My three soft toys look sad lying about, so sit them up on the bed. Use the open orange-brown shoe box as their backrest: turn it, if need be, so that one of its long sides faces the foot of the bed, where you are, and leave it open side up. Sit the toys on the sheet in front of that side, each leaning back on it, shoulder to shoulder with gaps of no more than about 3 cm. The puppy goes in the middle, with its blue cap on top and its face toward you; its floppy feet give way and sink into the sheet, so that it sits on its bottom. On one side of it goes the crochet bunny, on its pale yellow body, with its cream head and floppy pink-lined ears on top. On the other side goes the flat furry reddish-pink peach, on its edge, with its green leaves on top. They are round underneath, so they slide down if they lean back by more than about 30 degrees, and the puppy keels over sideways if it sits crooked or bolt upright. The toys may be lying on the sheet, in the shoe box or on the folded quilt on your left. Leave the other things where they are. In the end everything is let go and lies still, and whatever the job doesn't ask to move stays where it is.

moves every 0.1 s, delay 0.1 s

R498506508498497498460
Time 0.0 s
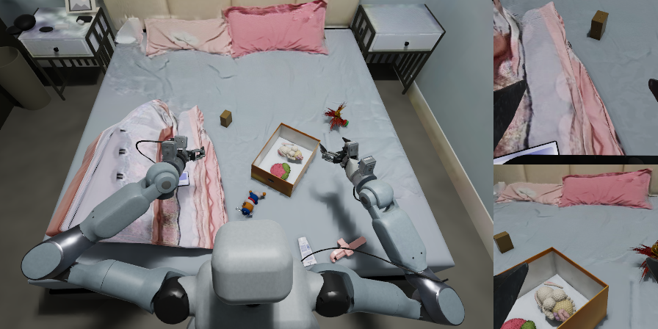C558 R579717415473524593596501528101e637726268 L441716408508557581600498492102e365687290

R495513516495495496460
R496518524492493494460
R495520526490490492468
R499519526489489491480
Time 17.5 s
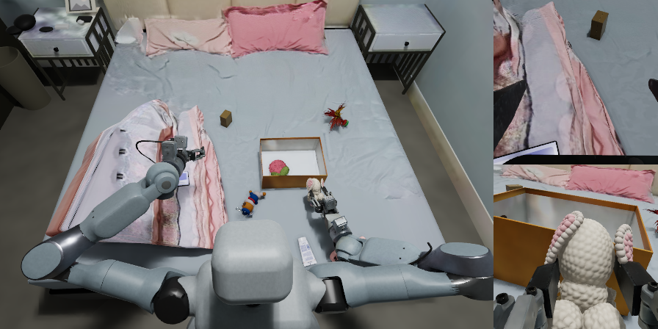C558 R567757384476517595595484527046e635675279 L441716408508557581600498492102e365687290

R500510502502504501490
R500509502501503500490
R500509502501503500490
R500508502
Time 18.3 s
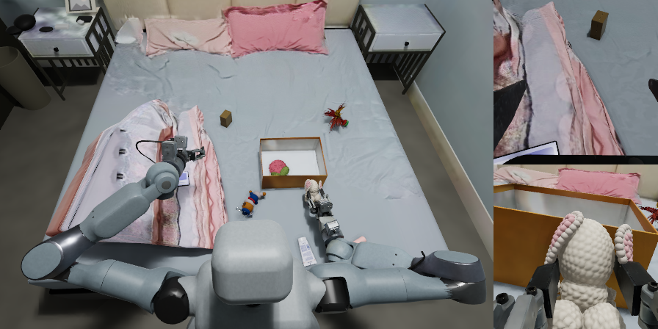C558 R566763386483513598597484519046e640693279 L441716408508557581600498492102e365687290

hold
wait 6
R500502501
R499503502
R499505504500499501490
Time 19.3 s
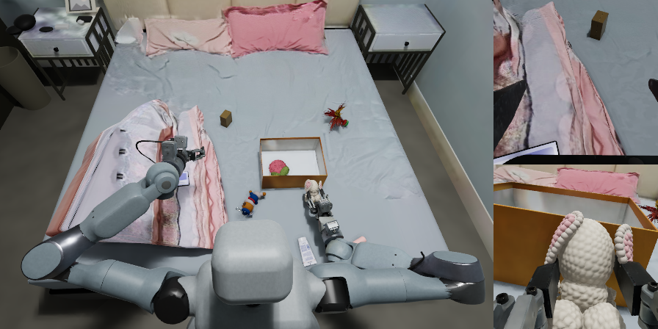C558 R567764386483513598597484519046e640694279 L441716408508557581600498492102e365687290

R499506505
R500506506
R499505505501499501490
R499503504
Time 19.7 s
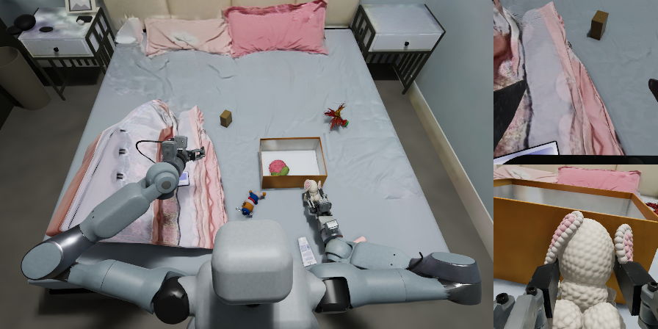C558 R566766387482513598597485519046e640697279 L441716408508557581600498492102e365687290

R500504502
R499505501
R499505500
R499505500
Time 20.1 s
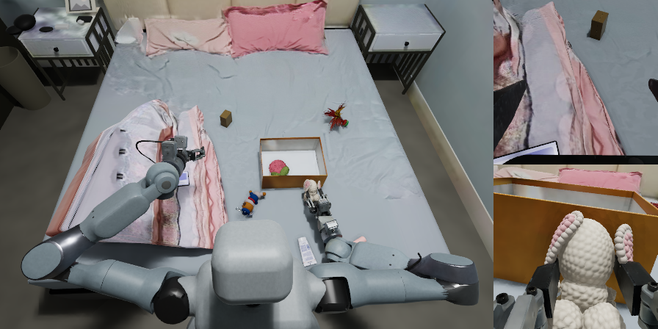C558 R566768388482512598597486520046e640700279 L441716408508557581600498492102e365687290

R499504500
R499502500
R500502499499500500518
R500502499499500500518
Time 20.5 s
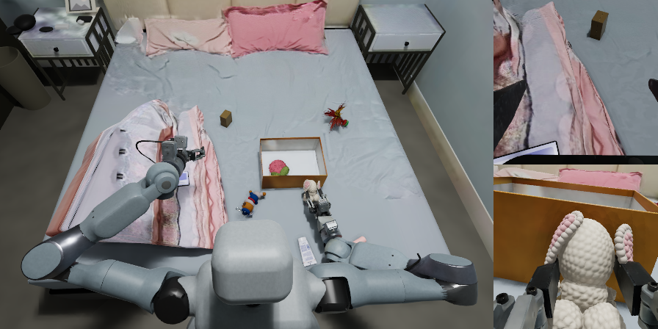C558 R566768388482512598597486520046e640701279 L441716408508557581600498492102e365687290

R499502499499500500516
R499500500500500499505
hold
hold
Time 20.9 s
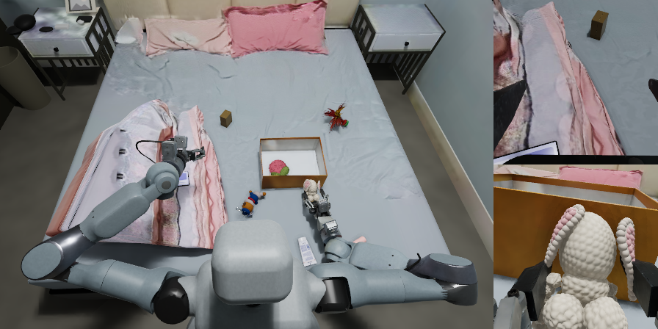C558 R566769388482513598597485520063e640701279 L441716408508557581600498492102e365687290

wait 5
R500497500500500500495
R500495500500500500495
R500496500500500500476
R500498500500500500479
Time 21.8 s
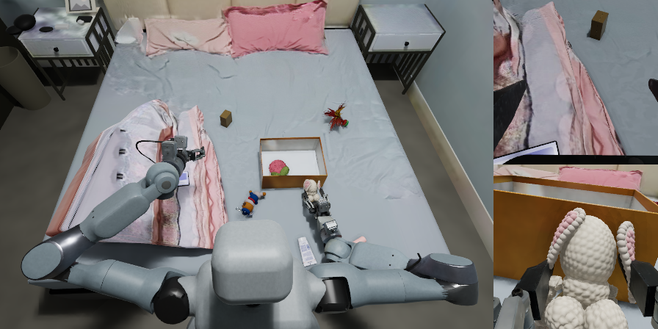C558 R566768388482513598597485520056e640700279 L441716408508557581600498492102e365687290

R501499500500500500486
R501499501500500500492
R501499501500500500493
R500499500500499500493
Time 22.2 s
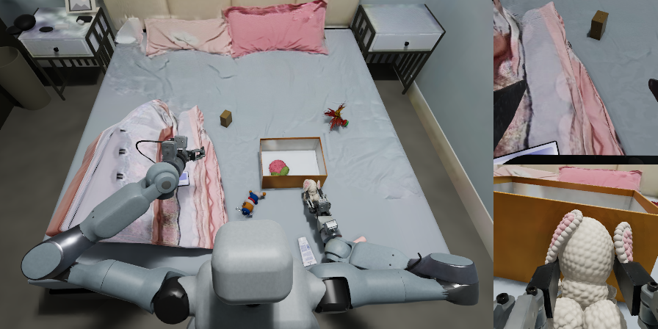C558 R566768388482513598597485520046e640699279 L441716408508557581600498492102e365687290

R500500501498499500490
R500501502496500500490
R499501502496500500490
R499501502495500500490
